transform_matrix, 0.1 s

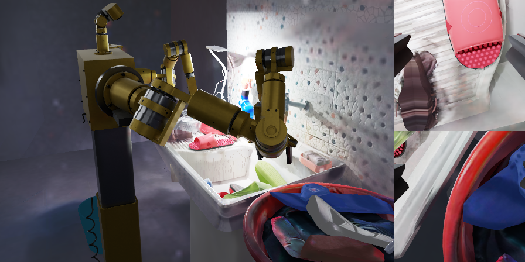R 436 -460 357, 25 4 -97, 58 -81 11, 91. L 431 226 314, 18 -7 -98, -27 -96 2, 82. Camera -240 -1392 881, 35 87 -34, 93 -38 0
right matrix: 0.777 0.577 0.251 0.436 0.587 -0.808 0.043 -0.460 0.228 0.114 -0.967 0.357; gripper: 0.091
left matrix: 0.945 -0.268 0.185 0.431 -0.259 -0.963 -0.073 0.226 0.198 0.021 -0.980 0.314; gripper: 0.082

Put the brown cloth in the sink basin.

right matrix: 0.777 0.577 0.252 0.436 0.587 -0.809 0.043 -0.460 0.229 0.114 -0.967 0.357
left matrix: 0.957 -0.243 0.156 0.419 -0.237 -0.970 -0.053 0.287 0.164 0.013 -0.986 0.316; gripper: 0.089
